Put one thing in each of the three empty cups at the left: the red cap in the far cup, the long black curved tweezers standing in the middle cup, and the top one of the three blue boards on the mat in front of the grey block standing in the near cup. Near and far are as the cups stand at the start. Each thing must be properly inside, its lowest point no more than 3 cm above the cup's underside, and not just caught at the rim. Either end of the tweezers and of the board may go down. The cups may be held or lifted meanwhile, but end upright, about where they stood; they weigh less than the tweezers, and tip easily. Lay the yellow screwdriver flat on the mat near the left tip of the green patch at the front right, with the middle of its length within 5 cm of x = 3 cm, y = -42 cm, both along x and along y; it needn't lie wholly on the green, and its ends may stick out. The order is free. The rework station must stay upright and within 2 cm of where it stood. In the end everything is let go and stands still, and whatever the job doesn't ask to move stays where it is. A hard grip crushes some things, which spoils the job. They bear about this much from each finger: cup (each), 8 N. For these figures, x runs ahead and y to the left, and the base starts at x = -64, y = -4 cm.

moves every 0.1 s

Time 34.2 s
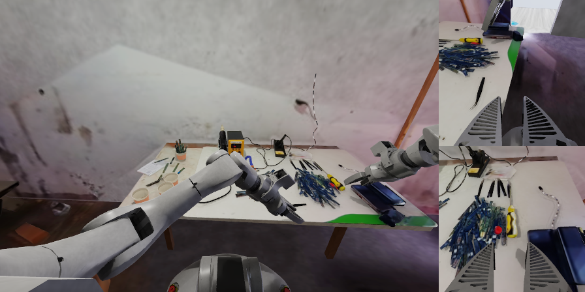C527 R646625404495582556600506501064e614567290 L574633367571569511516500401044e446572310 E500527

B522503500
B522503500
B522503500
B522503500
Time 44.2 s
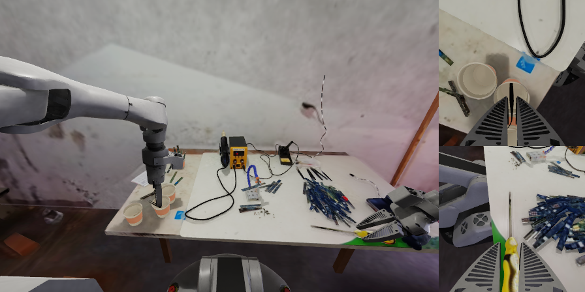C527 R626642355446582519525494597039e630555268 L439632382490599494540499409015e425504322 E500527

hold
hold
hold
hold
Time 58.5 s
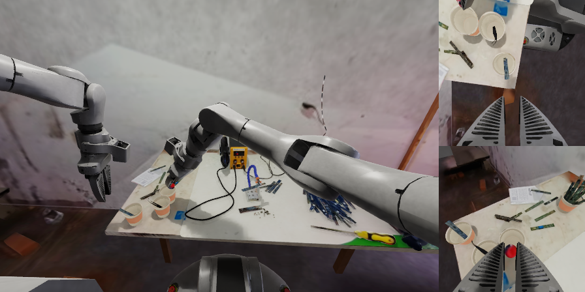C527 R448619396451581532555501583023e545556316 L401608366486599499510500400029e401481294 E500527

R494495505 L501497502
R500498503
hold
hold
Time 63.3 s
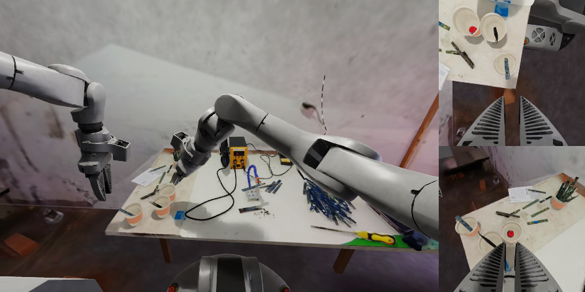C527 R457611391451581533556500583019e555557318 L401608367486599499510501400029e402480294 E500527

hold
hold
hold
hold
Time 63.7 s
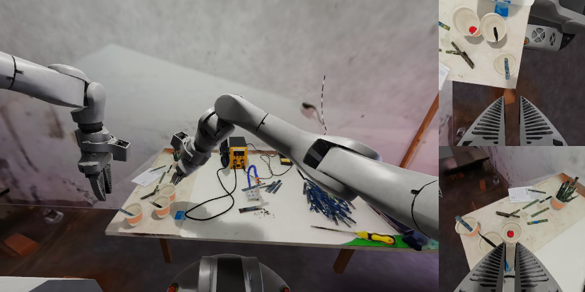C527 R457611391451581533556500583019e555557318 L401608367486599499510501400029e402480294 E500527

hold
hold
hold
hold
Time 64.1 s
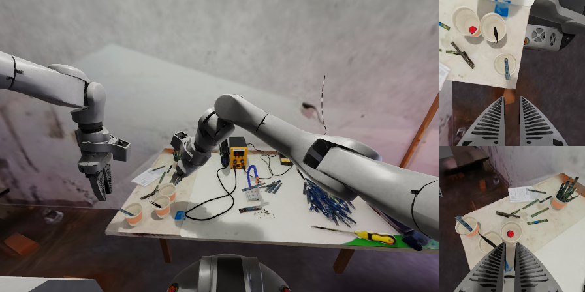C527 R457611391451581533556500583019e555557318 L401608367486599499510501400029e402480294 E500527

done
